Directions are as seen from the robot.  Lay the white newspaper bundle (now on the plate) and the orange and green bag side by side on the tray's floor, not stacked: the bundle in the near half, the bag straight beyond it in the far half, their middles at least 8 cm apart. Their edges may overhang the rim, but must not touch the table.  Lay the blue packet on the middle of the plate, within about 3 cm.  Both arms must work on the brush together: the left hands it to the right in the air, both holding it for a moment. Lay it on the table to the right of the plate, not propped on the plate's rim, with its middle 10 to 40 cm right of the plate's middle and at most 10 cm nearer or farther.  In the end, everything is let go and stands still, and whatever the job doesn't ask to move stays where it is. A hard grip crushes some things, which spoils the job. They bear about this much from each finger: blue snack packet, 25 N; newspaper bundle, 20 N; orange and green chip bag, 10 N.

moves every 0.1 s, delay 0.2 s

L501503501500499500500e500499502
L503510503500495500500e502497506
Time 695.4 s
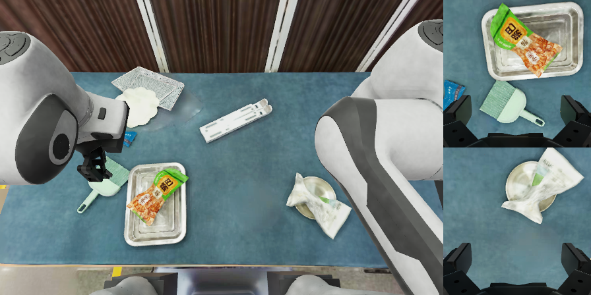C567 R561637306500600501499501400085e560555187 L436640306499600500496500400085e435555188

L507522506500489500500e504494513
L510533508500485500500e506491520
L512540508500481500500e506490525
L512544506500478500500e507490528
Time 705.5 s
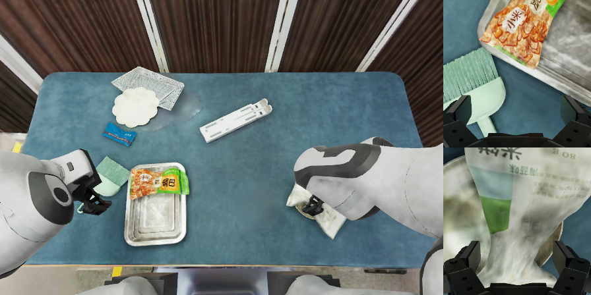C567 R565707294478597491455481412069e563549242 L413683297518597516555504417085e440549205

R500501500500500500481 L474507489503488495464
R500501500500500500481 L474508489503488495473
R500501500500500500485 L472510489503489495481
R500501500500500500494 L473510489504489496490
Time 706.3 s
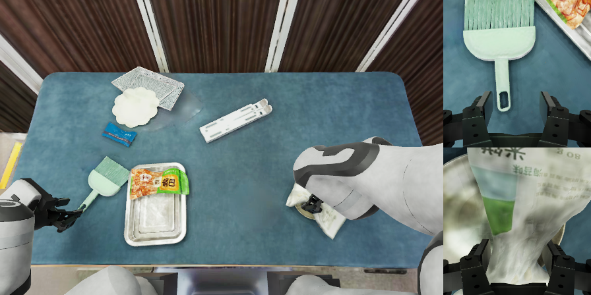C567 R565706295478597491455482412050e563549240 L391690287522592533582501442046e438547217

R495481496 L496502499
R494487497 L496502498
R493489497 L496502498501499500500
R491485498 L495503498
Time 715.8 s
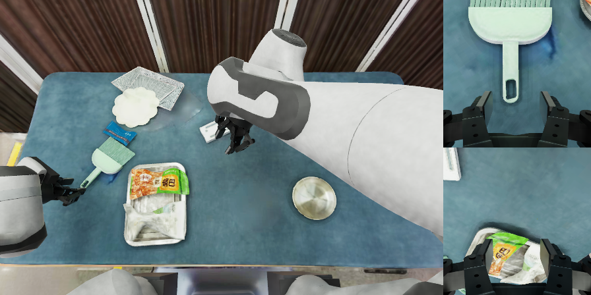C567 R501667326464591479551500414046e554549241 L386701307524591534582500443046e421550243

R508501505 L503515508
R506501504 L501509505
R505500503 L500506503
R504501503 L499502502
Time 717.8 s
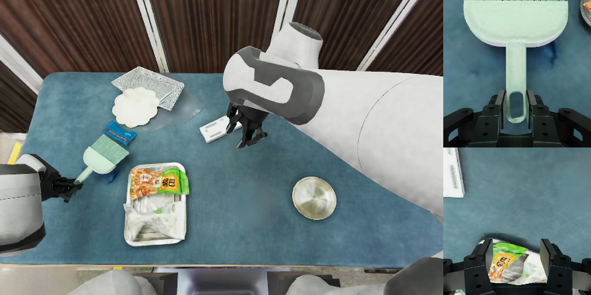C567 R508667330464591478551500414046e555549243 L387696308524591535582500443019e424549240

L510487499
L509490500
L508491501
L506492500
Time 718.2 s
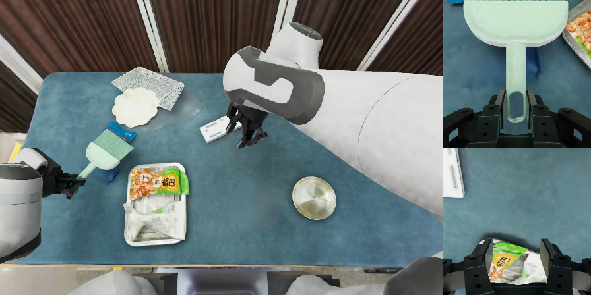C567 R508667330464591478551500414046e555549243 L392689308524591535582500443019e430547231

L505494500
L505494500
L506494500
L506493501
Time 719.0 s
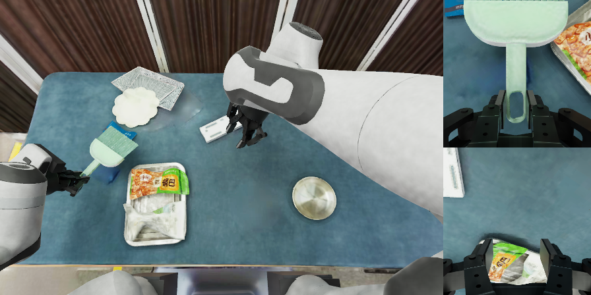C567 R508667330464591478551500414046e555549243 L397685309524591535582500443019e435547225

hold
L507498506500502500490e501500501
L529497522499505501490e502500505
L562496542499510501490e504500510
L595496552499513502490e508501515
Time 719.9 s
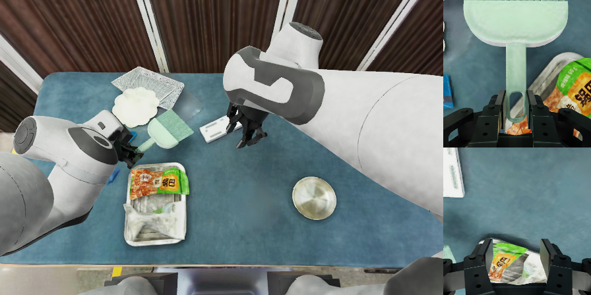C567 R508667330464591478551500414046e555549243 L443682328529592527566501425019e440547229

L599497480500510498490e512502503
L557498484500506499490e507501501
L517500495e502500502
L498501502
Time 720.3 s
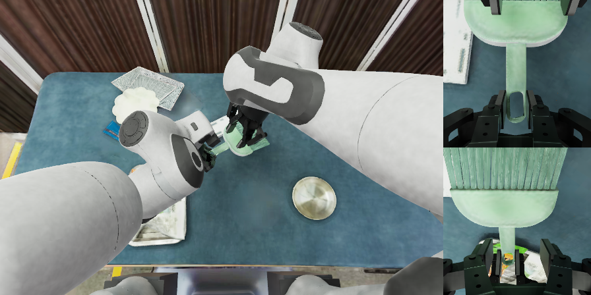C567 R508667330464591478551500414046e555549243 L493680322536591521551500414019e446548231

L498501502
hold
hold
hold
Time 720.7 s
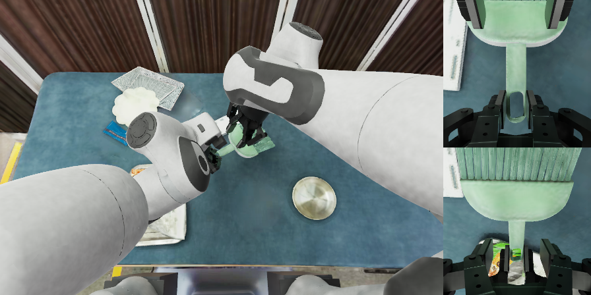C567 R508667330464591478551500414046e555549243 L494680322536591521551500414019e446548231

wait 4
R498506497
R495513495
R493519495
R493518496
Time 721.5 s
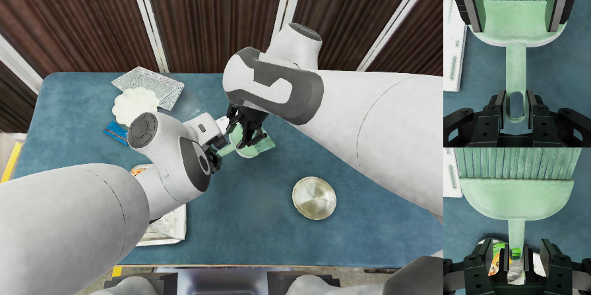C567 R508668329464591478551499414046e554549244 L495680322536591521551500414019e446548231

R494514497
R496508498
R496507498
R496507499
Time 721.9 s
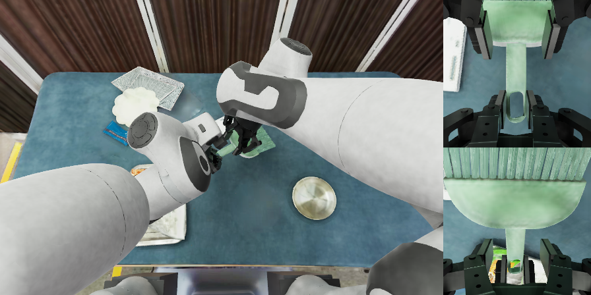C567 R506675328464591478551499414046e553550247 L495680322536591521551500414019e446548231

R496508498
R497505499
R498504499
R498505499
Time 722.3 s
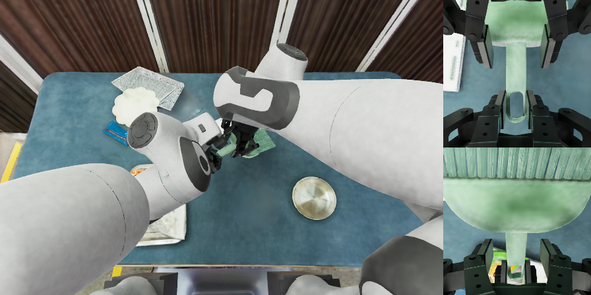C567 R504678327464591478551499414046e552551248 L495680322536591521551500414019e446548231

R497507498
R497505499501501500462
R498501500501501501462
R500499500500501501466
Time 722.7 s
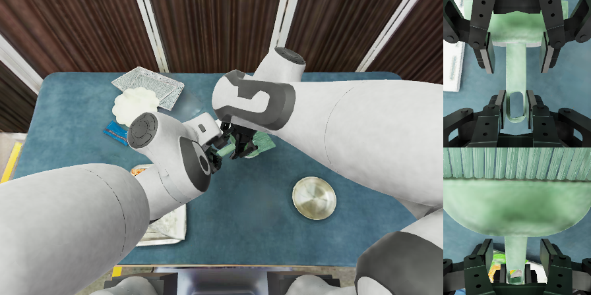C567 R504680327464591478551499414044e551551249 L495680322536591521551500414019e446548231

R500499499500500500475
R500499499500500500484
R500499499501500500488
R500499499500500500488
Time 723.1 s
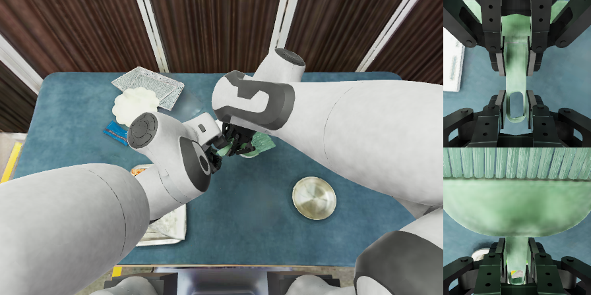C567 R503680327463590478550500414020e551551249 L495680322536591521551500414019e446548231

R500500499500500500488
hold
hold
hold
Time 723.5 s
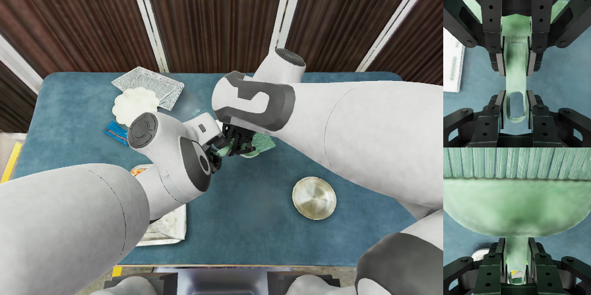C567 R504680327463591479550500414020e551551249 L495680322536591521551500414019e446548231

hold
L499500500500500500540
L499500500500500500540
L497495499500500500540
R501500502 L495489497500500500538
R508501499 L489481496500500500530
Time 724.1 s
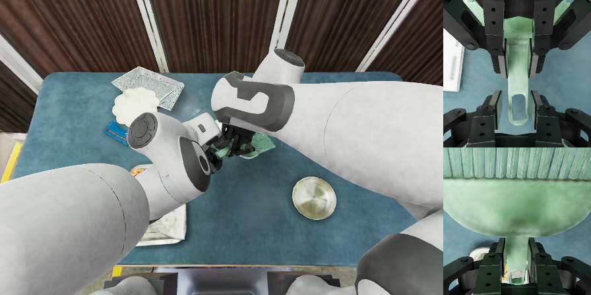C567 R503680326463590478551500414020e551551249 L495680322536591521551500414032e446548230

R514502495 L484478495500500500521
R524504490 L478484500500500500513
R529505487 L474492505500500500505
R531505486 L472500509
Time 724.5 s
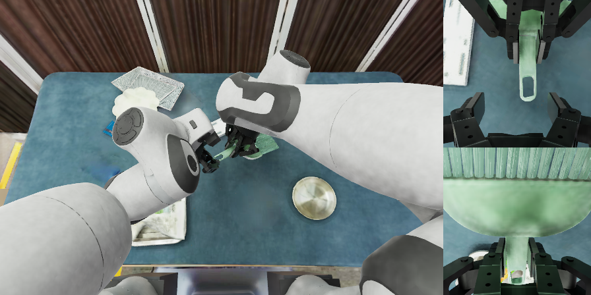C567 R507680325463590478550500414020e553551247 L490672321537591522551500414063e445547221

R531505487 L472503510
R530505487 L474505510500504502500
R531505487 L475506511500506503500
R531505487 L475506512499507503500
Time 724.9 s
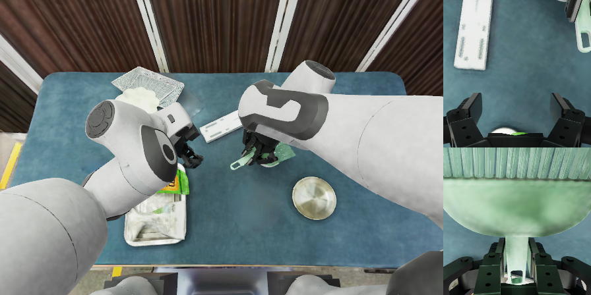C567 R520682320463590478550500413020e556549243 L478672325536591522550500414066e443547221

R530505487 L475507512499508503500
R530505487 L474507512500509504500
R530505487 L475507512500510504500
R531504487501500500490 L475507511500510504500
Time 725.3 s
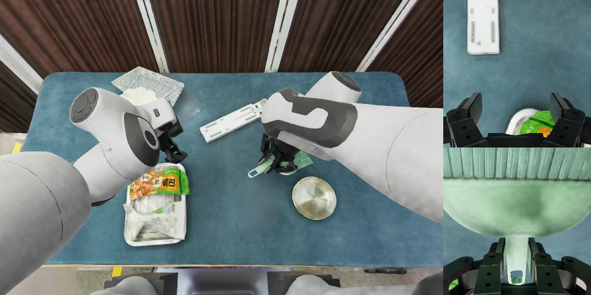C567 R532684314463590479550500413020e559548239 L467675330534592517541502409066e442547227

R530504486 L475507512499511505500
R530505486 L474507512500511505500
R530505487 L475507512499512505500
R531505487 L474507512500512505500
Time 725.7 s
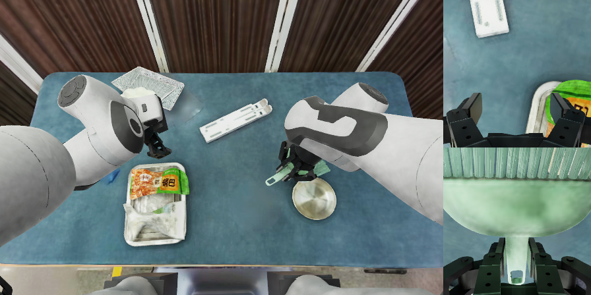C567 R545686308463590479550501413020e562548235 L456678334530595513525505403066e439548235

R531505487 L474507512499512506500
R530504486501500500490 L474507512500512506500
R529504486 L474507512500513506500
R530504487 L474507512500513506500
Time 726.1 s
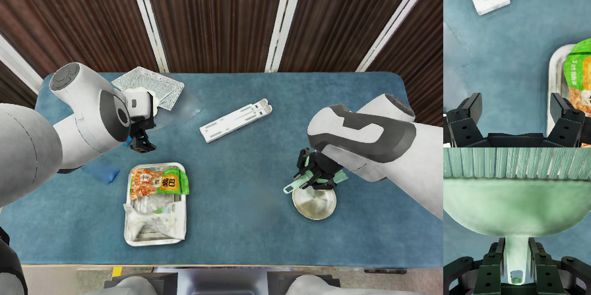C567 R558689303463591480550501413020e565547233 L445681339524597508507506400066e436549243

R530505487 L474508511499512506500
R530506487 L475508512499512505500
R530506486 L475508512500512505500
R531506487 L474509512500511505500
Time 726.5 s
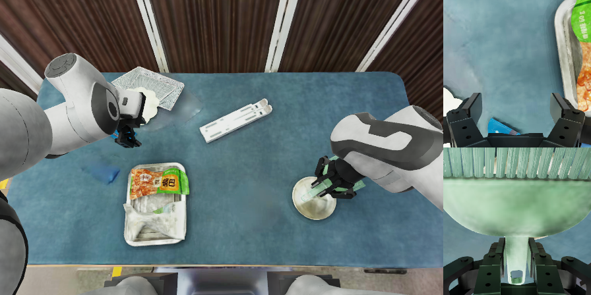C567 R570690298463591481549502413020e567547232 L434685344517599504487506401066e433551250

R531505487 L474509511500511506500
R530505487 L475510512500511505500
R530505487501500500490 L475510513500510505500
R531505487 L475511512500510505500
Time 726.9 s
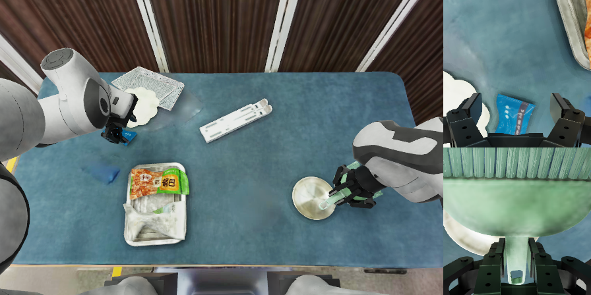C567 R583692292463591481549502413020e569548232 L423689349510599501470504405066e429554256

R530505488 L476511512500509504500
R518504493 L486506507500505502500
R514503495 L489504506500503502500
R514503494 L490503505500504502500
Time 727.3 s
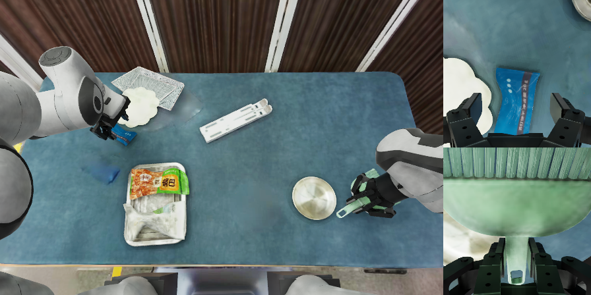C567 R595694287463591482549503413020e572548233 L414693353504600500458502409066e426557263

R518503492 L488505506500503502500
R513502494 L490505505500502501500
R509501497 L494503504500502501500
R508502497 L495502503
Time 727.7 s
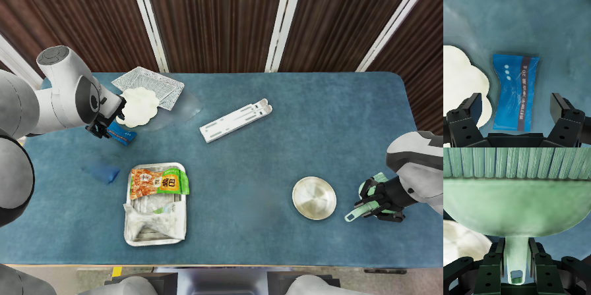C567 R601695284463591482549503413020e573548235 L409695355502600500454501411066e425559265

R509502496 L494502503500502501500
R507502497 L495502502
R506501498 L496501503
R507501497 L495502503500501501500
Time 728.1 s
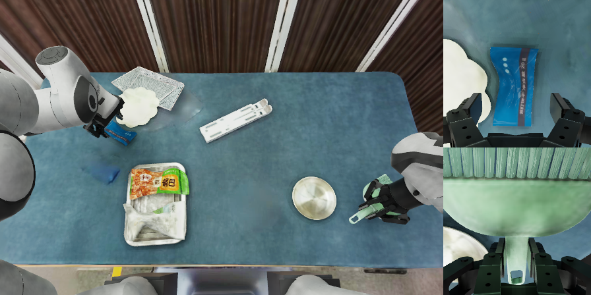C567 R603696283463591482549503413020e574549236 L407696356502600500452501412066e424560267

R508501496 L494503504
R506501497 L496502502
R502501499 L499500501
hold
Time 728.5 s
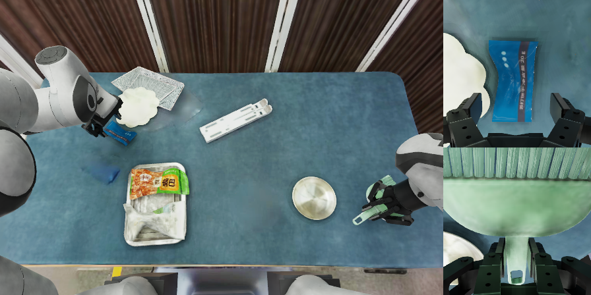C567 R606696282463591482549503413020e574549237 L406697357501600500451500413066e423560268

hold
hold
hold
hold
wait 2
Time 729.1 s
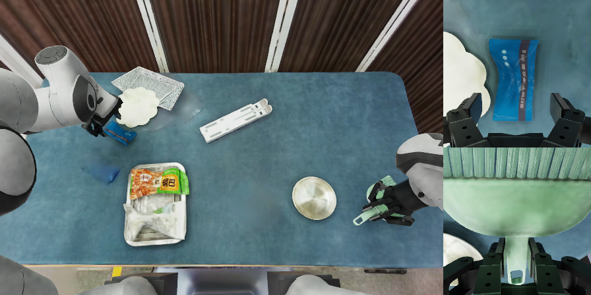C567 R606696282463591482549503413020e574549238 L405697357501600500451500413066e423561268

R501507500 L507502496499501501506
R501514500 L515503493499501502506
R501522500500500499490 L523509489498501503505
R500523501500499498490 L525513488497502503500
R499519502 L515521492497501502500
R499516502 L507525498
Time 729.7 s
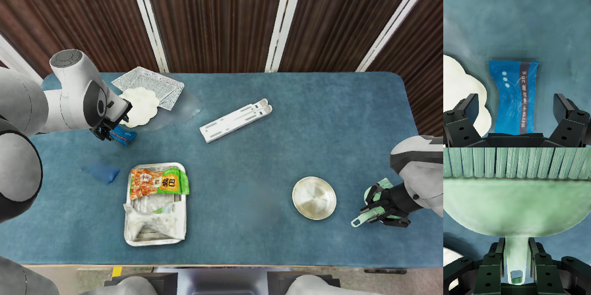C567 R607702281464591480550501413020e575551245 L413699353498600497449496414071e425560268

R500510501 L499525501
R501507501 L499520501
R500503501500501500540 L500511502
R500502501500501500540 L500508502
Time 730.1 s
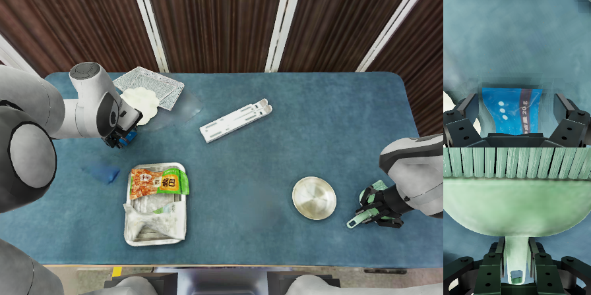C567 R606708282464591480551501414020e576553252 L416709351497600495449494414072e426564273

R500501500500500500540 L499504502
R499500501501500500540 L499502502
R503493502501500500540 L499501502500500500486
R505485503500500500537 L500501501500500500486
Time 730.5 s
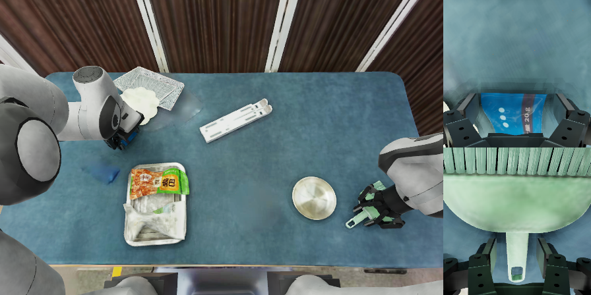C567 R606709282464591480550501414043e576553252 L416712351497600495449494414072e426565275

R509475504500500501528 L500501500500500500489
R511470505500500501519 L499502499
R512469506500501500510 L496502494
R511472505 L494501490
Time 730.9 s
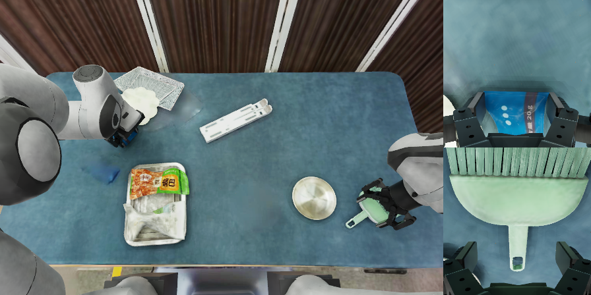C567 R609702284464591481550501414079e576552247 L416711352497600496449495414058e426565275

R506483503 L494501490
R506487502 L496501492
R506487502 L498501495
R507484504 L498500494
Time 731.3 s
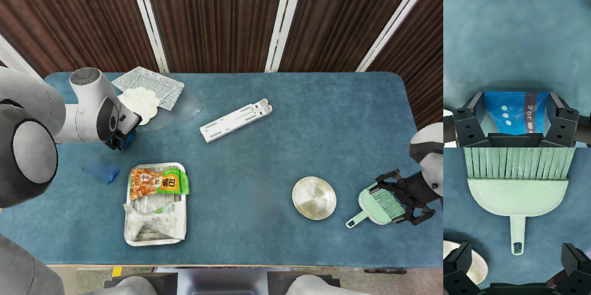C567 R613692286464591481550501413085e575549239 L415711350497600496449494414058e425564274

R505488502 L497500495
R504493501 L497500495
R504494501 L497500495
R505493502 L497500494
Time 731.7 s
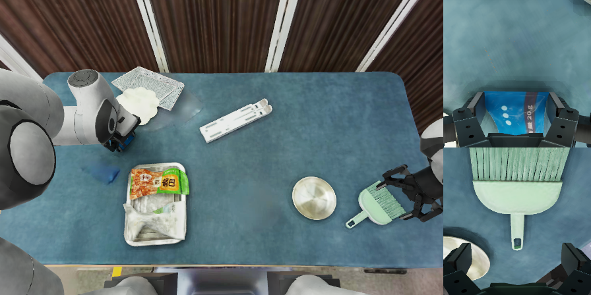C567 R616687287464591481550501413085e575549237 L414711348497600495449494414058e425564273

R503495501 L498500496
R503496500
R503495501
R505494502
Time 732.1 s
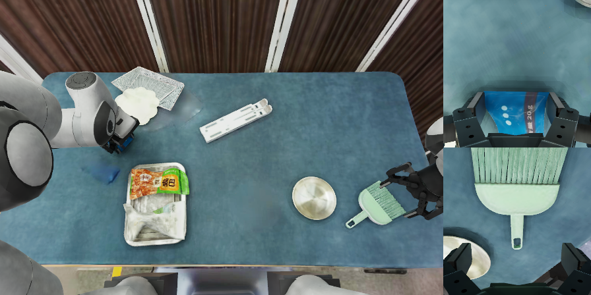C567 R617685288464591481550501413085e575549237 L413711347497600495449494414058e425563272

R503496501
hold
hold
hold
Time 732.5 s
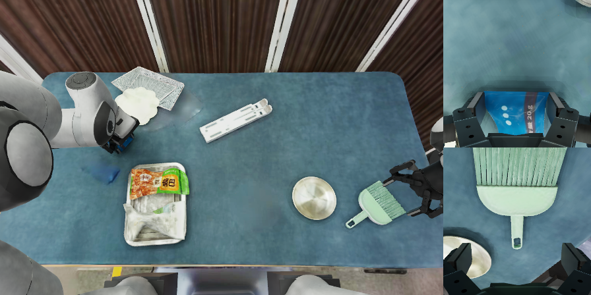C567 R619683289464591481550501413085e575549237 L413711347497600495449494414058e425563272

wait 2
L500500500500500500516
L500500500500500500516
L500500500500500500513
L500499501500500500505
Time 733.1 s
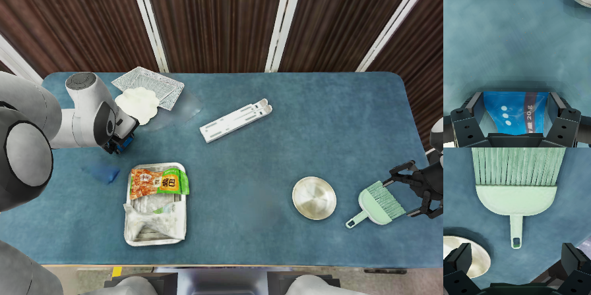C567 R619684289464591481550501413085e575549237 L413711346497600495449494414065e425563272

L494500505501499500500
L487500508501498499500
L481502511501497499500
L480503511501496499500
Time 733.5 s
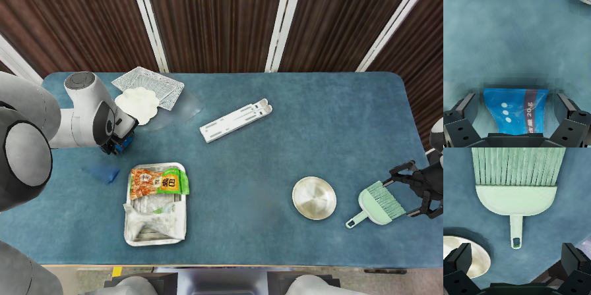C567 R619684289464591481550501413085e575549237 L411711347497600496449495414074e424563272

L485502511
L488501508
L491501506
L494502504
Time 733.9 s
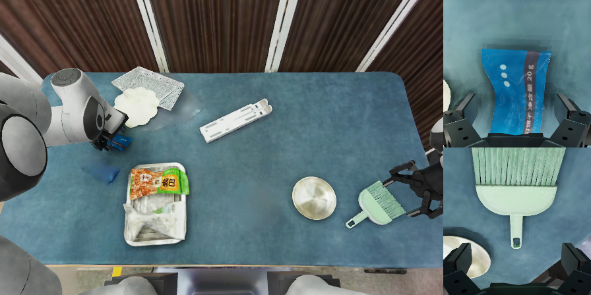C567 R619684289464591481550501413085e575549237 L404711352498600498453497412074e421565274

L498502502499500499481
L500502501499500499481
L500501501500500500484
L500501501500500500493
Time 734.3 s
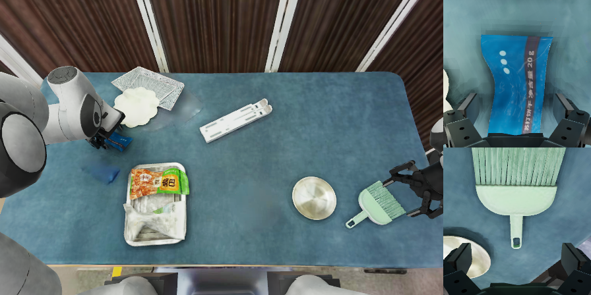C567 R619684289464591481550501413085e575549237 L402711353498600497453496412067e420566275

L499495499
L499488499
L502472499
L506462498
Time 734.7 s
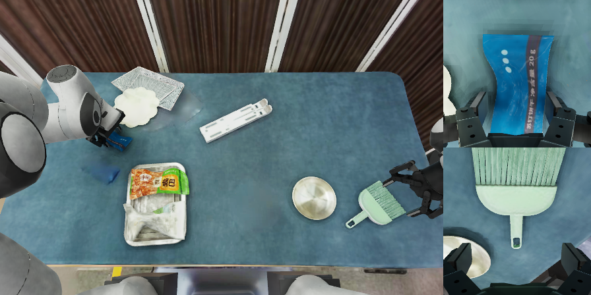C567 R619684289464591481550501413085e575549237 L402710353498600497453496412055e421565274

L517457494
L524459491
L526467491
L522473492
